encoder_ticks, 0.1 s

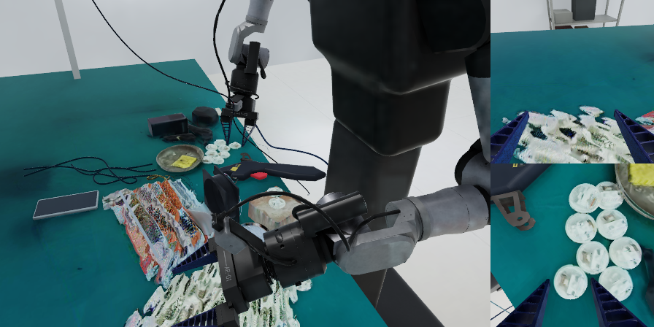R joints -2 -91 66 -92 -3 -20 -54, 151 -423 12, 30 41 -86, 81 -59 0, 51. L joints 11 14 -8 -106 13 12 91, 442 210 125, 95 -16 -28, -17 -99 1, 103. Camera 465 609 611, -27 -80 -53, -95 32 0
2026,1017,2794,1006,2011,1816,1432,51,2174,2209,1953,842,2199,2185,3088,103

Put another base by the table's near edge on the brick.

2026,1018,2794,1006,2011,1816,1433,49,2174,2209,1953,842,2199,2185,3088,103
